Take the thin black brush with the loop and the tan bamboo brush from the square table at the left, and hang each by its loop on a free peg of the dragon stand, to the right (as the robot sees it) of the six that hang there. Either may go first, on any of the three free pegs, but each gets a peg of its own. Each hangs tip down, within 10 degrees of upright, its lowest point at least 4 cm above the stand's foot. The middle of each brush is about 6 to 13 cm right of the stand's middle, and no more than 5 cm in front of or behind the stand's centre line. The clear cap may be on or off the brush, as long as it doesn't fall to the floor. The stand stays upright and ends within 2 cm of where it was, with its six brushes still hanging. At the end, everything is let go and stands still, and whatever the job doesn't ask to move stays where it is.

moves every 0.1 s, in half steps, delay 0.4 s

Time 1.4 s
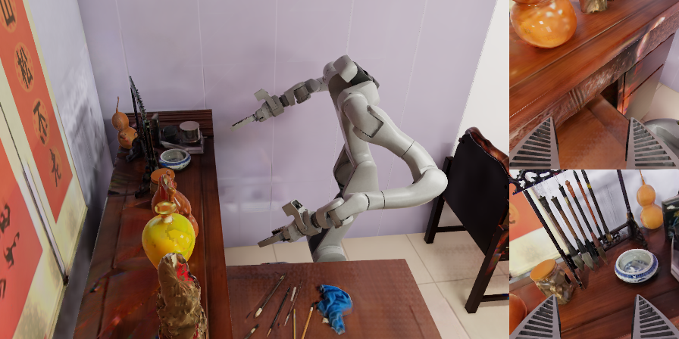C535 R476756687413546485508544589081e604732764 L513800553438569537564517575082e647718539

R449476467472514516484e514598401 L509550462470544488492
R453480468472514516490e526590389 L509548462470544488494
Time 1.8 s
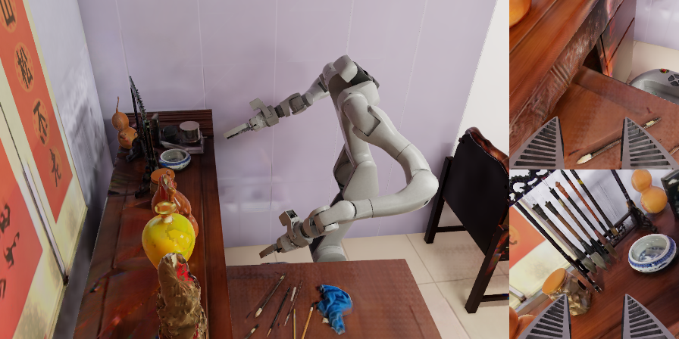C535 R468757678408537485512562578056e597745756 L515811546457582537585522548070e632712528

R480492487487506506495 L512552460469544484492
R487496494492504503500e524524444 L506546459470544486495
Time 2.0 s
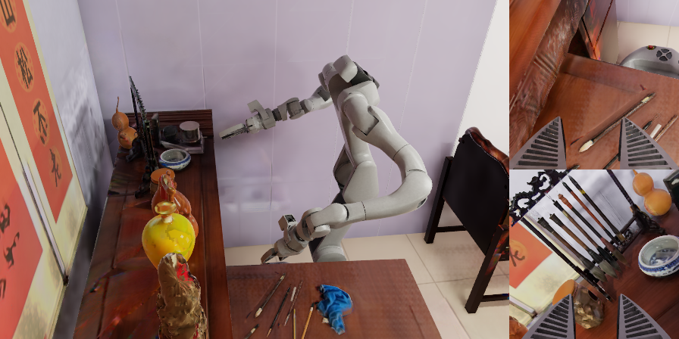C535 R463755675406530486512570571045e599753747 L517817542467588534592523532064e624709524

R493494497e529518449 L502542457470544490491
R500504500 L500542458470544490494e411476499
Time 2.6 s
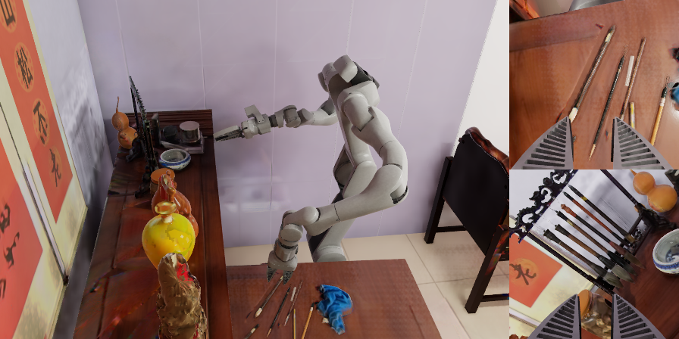C535 R459754671404525488512577563037e604761733 L524835532495599515598508482045e597699519

R502504502 L475496495494508503500e514538500
L493502509
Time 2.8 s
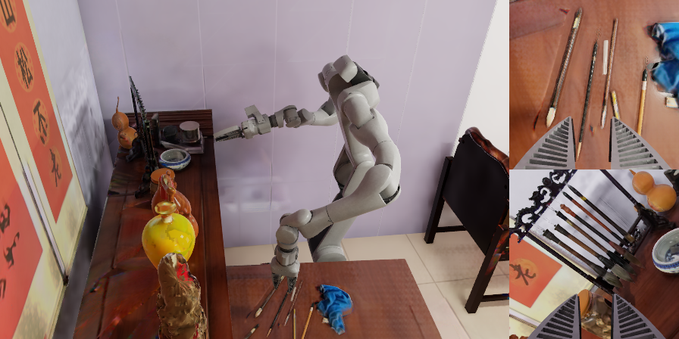C535 R459754671404525488512577563037e605761731 L528841528503600506594499467040e591699519

L496498503
hold
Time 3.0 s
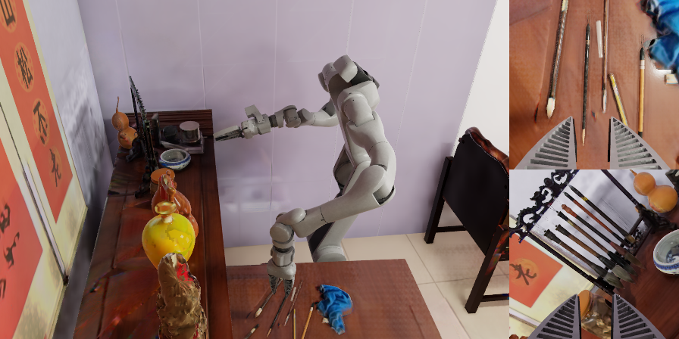C535 R459754671404525488512577563037e606762729 L523839524501600500592499460040e590701519

hold
hold
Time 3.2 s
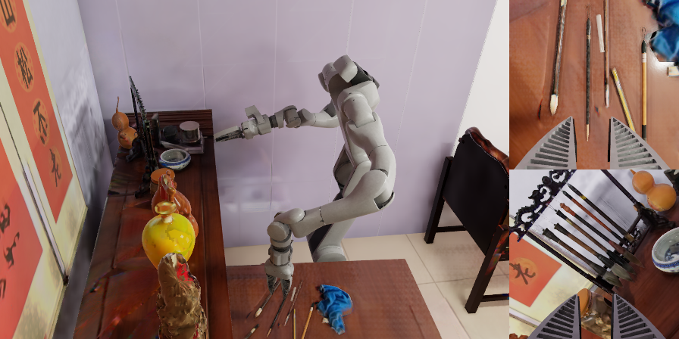C535 R459754671404525488512577563037e607762728 L522839525500600500592500460040e591704519

hold
hold
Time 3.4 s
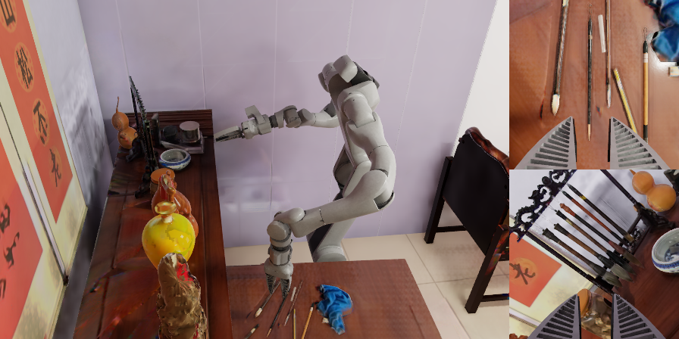C535 R459754671404525488512577563037e607762728 L522839525500600500592500460040e591704519

hold
L498514500
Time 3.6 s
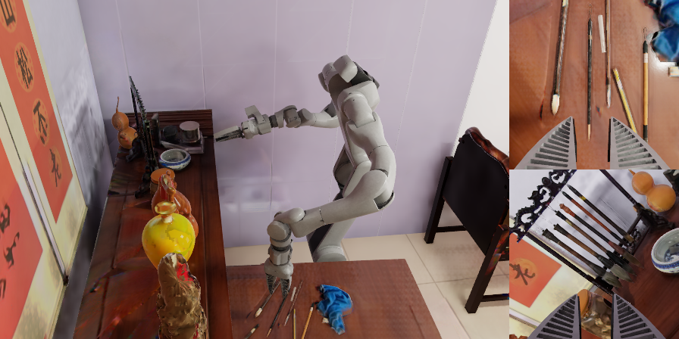C535 R459754671404525488512577563037e607762728 L522839525500600500592500460040e591704519

L498528500
L492548499502500500493e503564508
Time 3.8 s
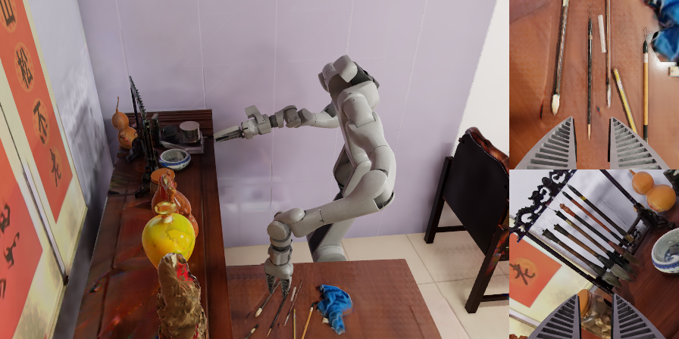C535 R459754671404525488512577563037e607762728 L522839525500600500592500460040e591704519

L488562498502498500493e498574512
L487562508
L482558505502498502496
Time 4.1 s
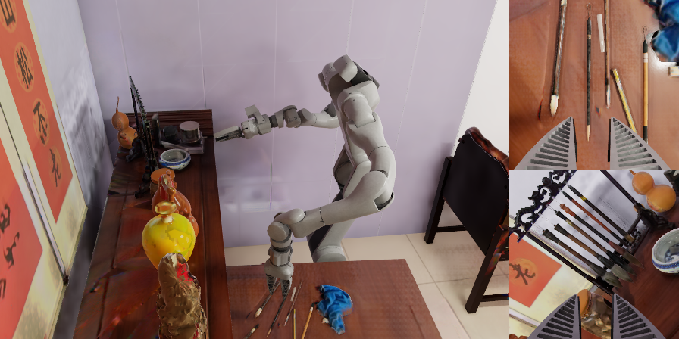C535 R459754671404525488512577563037e607762727 L522842525501600500592499460040e591707519

L484564500
L486562502
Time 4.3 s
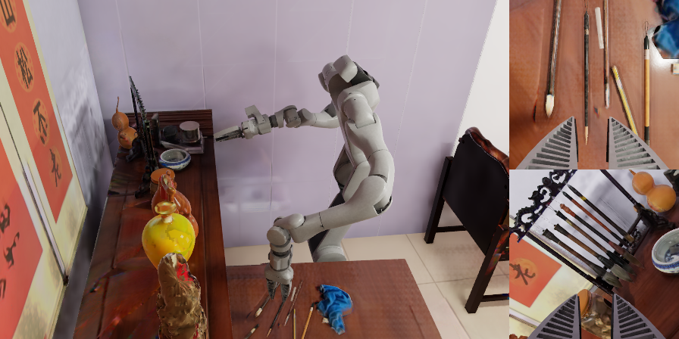C535 R459754671404525488512577563037e607762727 L523849524502600500592498460032e590713520

L486546502
L488536504
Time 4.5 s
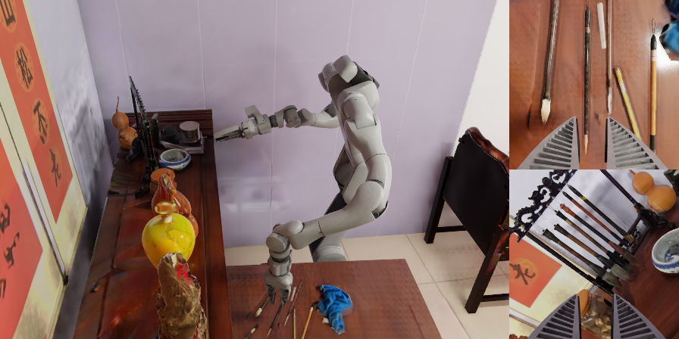C535 R459754671404525488512577563037e607762727 L522855524502600500592498460031e589719522

L492532503
L494528503
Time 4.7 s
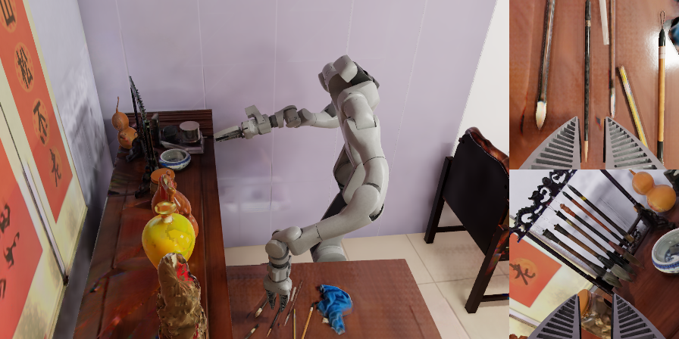C535 R459754671404525488512577563037e607762727 L522862524502600500592498460028e587724524

L494524501
L494516501
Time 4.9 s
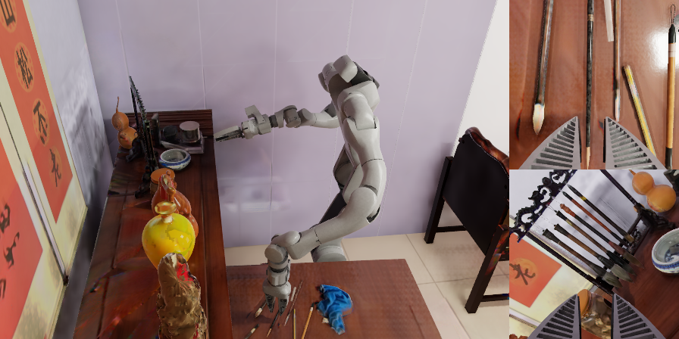C535 R459754671404525488512577563037e607762727 L521866524502600500592499461028e586727525

L496512503
L498512502
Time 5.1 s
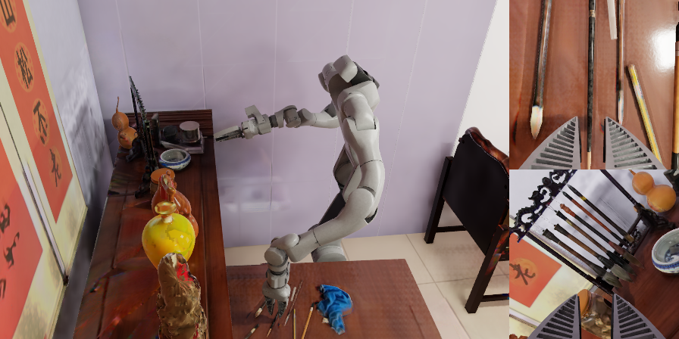C535 R459754671404525488512577563037e607762727 L521869524501600500592499461028e585728526

L498514502
L498512502
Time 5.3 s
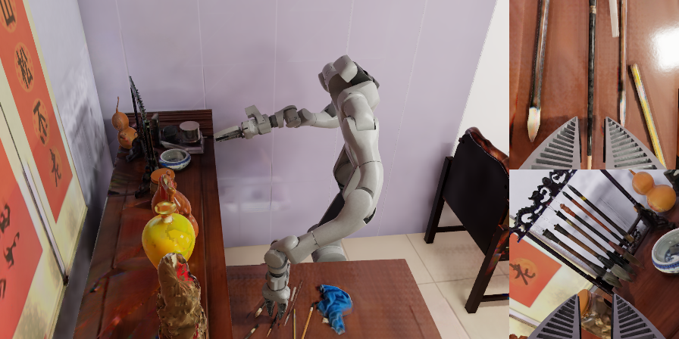C535 R459754671404525488512577563037e607762727 L520871524501600500592499461028e584730526

L498510502
L498508502
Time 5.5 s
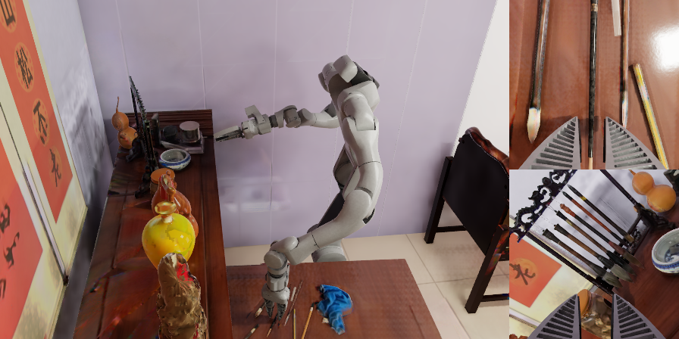C535 R459754671404525488512577563037e607762727 L520872524501600500592499461028e583730527

L498508502
L498506500
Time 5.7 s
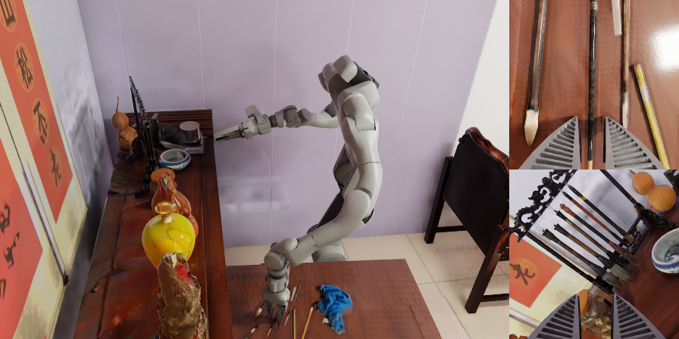C535 R459754671404525488512577563037e607762727 L520873524501600500592499461028e583731527

hold
hold
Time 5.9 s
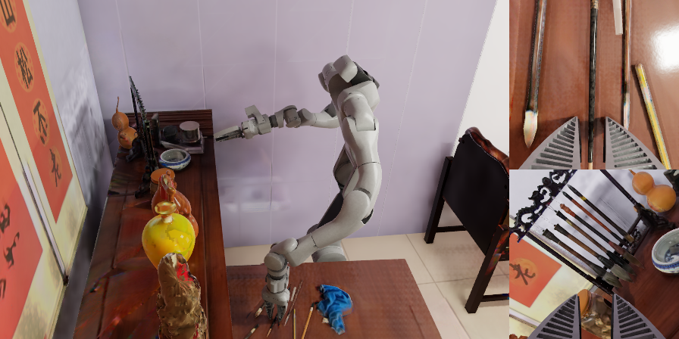C535 R459754671404525488512577563037e607762727 L520874524501600500592499461028e582731528

hold
hold
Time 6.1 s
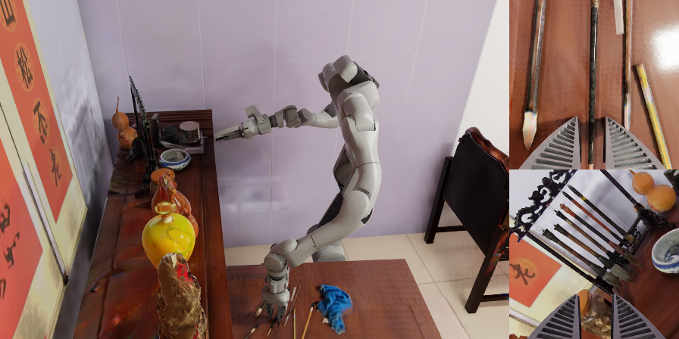C535 R459754671404525488512577563037e607762727 L520874524501600500592499461028e582732528

L498502502500500502493
L498504500500500502492
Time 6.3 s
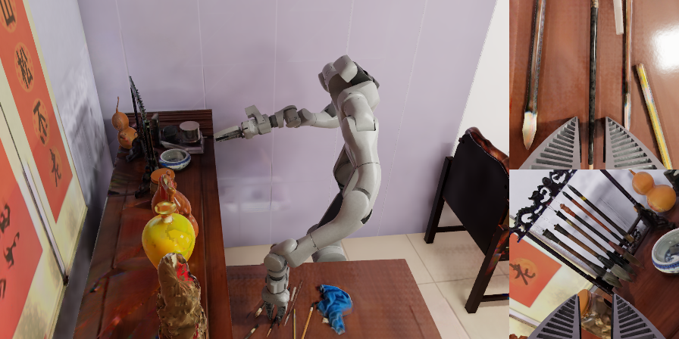C535 R459754671404525488512577563037e607762727 L520874524501600501592499461028e582732528

L502504500500500500476
L504500499500500498481
L500496500500500500495
L500498502500500500495
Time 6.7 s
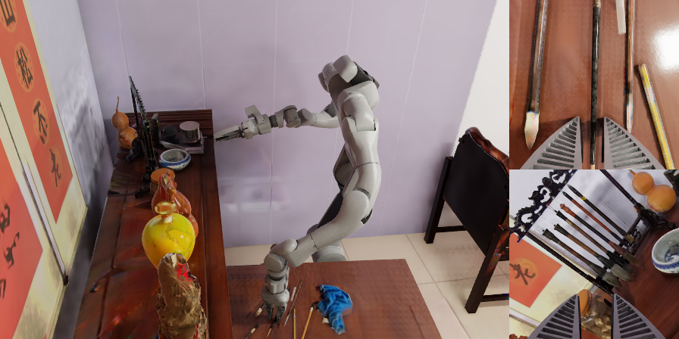C535 R459754671404525488512577563037e607762727 L520874524500600501592500460020e582732528

L500500500500500500495
L498488500
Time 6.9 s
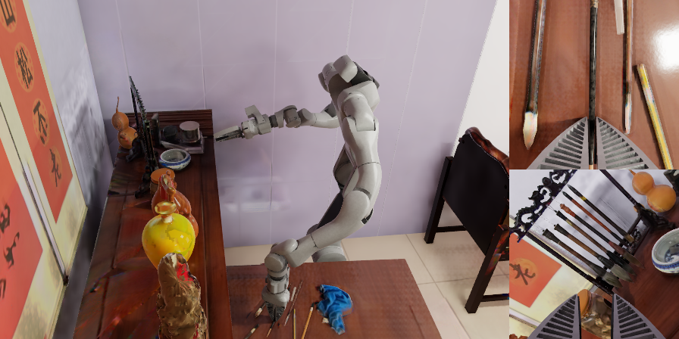C535 R459754671404525488512577563037e607762727 L520874524501600500592499461006e582732528

L498478500
L500460500
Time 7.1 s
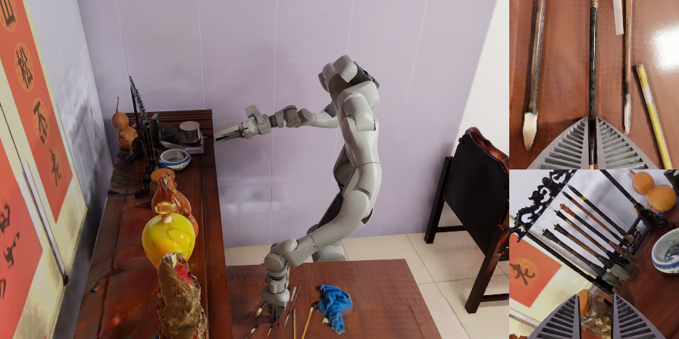C535 R459754671404525488512577563037e607762727 L520874524501600500592499460006e582732528

L504446499
L506454497
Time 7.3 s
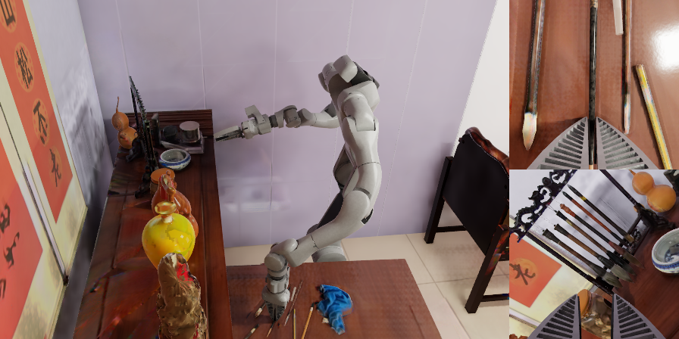C535 R459754671404525488512577563037e607762727 L520874525501600500592499460006e583731527

L508470497
L506486497
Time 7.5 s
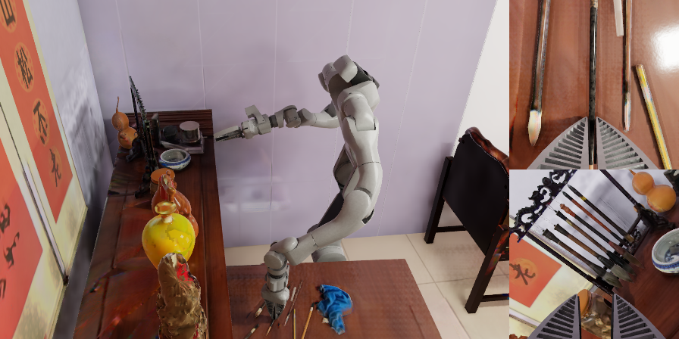C535 R459754671404525488512577563037e607762727 L519870525501600501592500461006e584729526

L502494498
hold
